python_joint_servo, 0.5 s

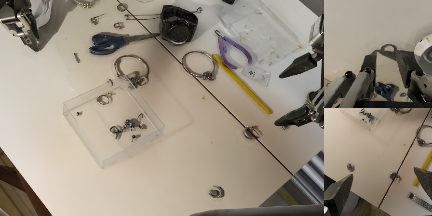R joints -89 -31 51 127 83 -33 -23, 359 -135 158, 16 44 -88, 94 -34 0, 88. L joints 135 59 -66 -64 121 0 -55, 578 223 13, -1 -34 -94, 100 0 -1, 28. Camera -2 199 699, 52 -23 -82, -12 -97 20
right.servo_j([-1.551, -0.538, 0.886, 2.211, 1.446, -0.572, -0.408])
right.gripper.move(0.088)
left.servo_j([2.364, 1.038, -1.150, -1.115, 2.110, -0.004, -0.967])
left.gripper.move(0.028)

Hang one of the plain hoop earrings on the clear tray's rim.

left.servo_j([2.370, 1.042, -1.151, -1.107, 2.110, 0.001, -0.964])
